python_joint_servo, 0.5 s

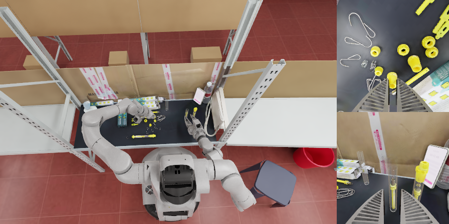R joints -104 -29 -10 -133 23 -27 -13, 484 -140 103, 87 23 -42, 26 -97 0, 34. L joints -17 50 118 -98 96 -35 -1, 544 124 33, 28 -32 -91, 77 64 1, 15. Camera -173 45 1453, 46 -2 -89, -5 -100 0
right.servo_j([-1.815, -0.506, -0.174, -2.319, 0.402, -0.467, -0.225])
right.gripper.move(0.034)
left.servo_j([-0.302, 0.869, 2.060, -1.719, 1.673, -0.618, -0.026])
left.gripper.move(0.015)

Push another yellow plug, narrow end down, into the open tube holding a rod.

right.servo_j([-1.824, -0.495, -0.151, -2.319, 0.448, -0.455, -0.200])
right.gripper.move(0.035)
left.servo_j([-0.341, 0.897, 2.052, -1.763, 1.649, -0.650, -0.027])
left.gripper.move(0.010)
